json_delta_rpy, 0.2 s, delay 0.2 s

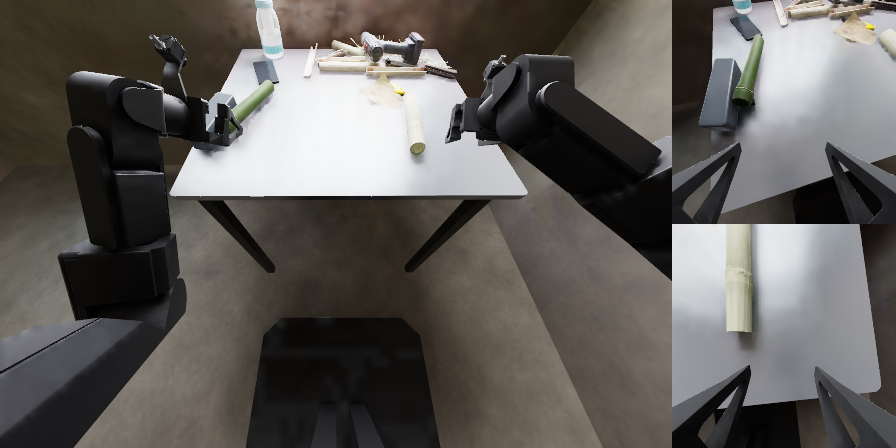R 621 -273 93, 42 -6 -90, -12 -99 1, 72. L 603 272 138, 72 -19 -67, -25 -97 0, 99. Base. Camera 218 24 396, 50 0 -86, 0 -100 0

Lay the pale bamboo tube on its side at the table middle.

{"base": {"forward": 9.3, "left": 4.1, "turn_left": 0.0}}
